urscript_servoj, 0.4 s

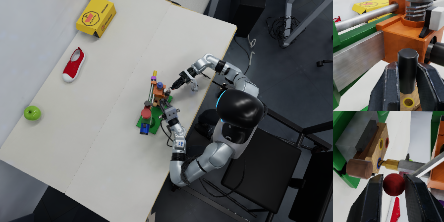R joints -30 -39 2 15 -47 -63 21, 304 -80 94, 40 86 -31, 14 28 95, 17. L joints -39 57 -56 -31 -50 1 34, 312 20 145, 82 -57 -7, -58 -82 -3, 15. Camera 156 274 1159, 11 -21 -97, -88 -47 0
servoj([-0.5272, -0.6821, 0.0407, 0.2590, -0.8215, -1.1001, 0.3625]) # right
rq_move(200) # right
servoj([-0.6771, 0.9870, -0.9786, -0.5438, -0.8761, 0.0101, 0.5987]) # left
rq_move(209) # left

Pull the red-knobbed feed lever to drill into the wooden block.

servoj([-0.5640, -0.7778, 0.0528, 0.2751, -0.6563, -1.1169, 0.4564]) # right
rq_move(208) # right
servoj([-0.6775, 0.9870, -0.9788, -0.5438, -0.8761, 0.0104, 0.5944]) # left
rq_move(216) # left
